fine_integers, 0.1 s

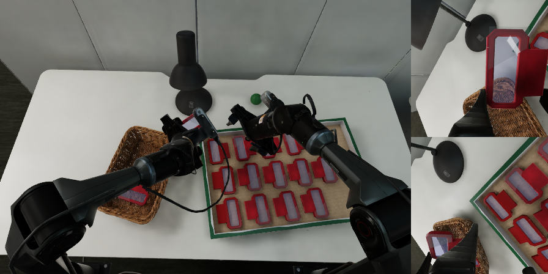R 374 -108 191, 29 35 -89, -57 -68 -45, 89. L 367 62 186, 64 5 -77, -62 -57 -55, 70. Camera 0 0 889, 46 0 -89, 2 -100 1
37388,-10818,19133,-25315,9201,-2128,8947,36692,6197,18618,-23626,12147,-8150,6985

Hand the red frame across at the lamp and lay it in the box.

37932,-5361,22768,-22406,10866,-1850,8998,36520,4607,20435,-21307,14653,-8676,5944
